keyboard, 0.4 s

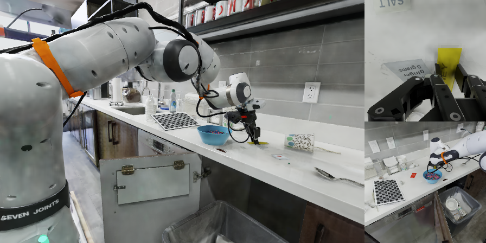R 375 276 863, 35 94 2, -8 1 100, 26. Camera 290, 1 21 98, 100 -3 0

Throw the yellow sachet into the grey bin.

> a23 r44 s35 x26
